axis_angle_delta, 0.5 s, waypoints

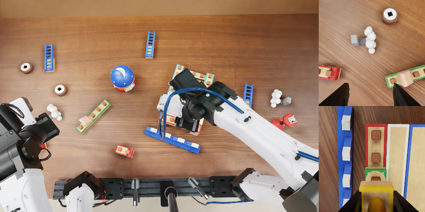R 224 -53 130, 6 18 -98, 95 -30 1, 31. L 195 377 190, 48 30 -82, 53 -85 0, 43. Camera 61 29 780, 30 -1 -95, -2 -100 0

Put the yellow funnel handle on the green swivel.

right position: 0.0 -0.1 -1.6; rotation: -0.09 0.02 -1.00 4.5; gripper: 0.0
left position: 0.0 0.0 0.0; gripper: 4.4
